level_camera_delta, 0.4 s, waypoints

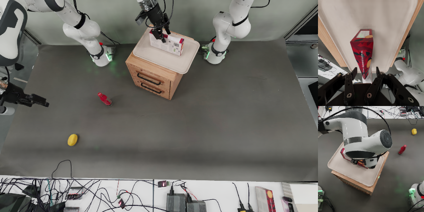R 23 608 644, 45 87 -21, 44 -1 90, 67. Camera 1046, -3 94 34, 100 4 0

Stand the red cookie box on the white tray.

R499431499500501500503
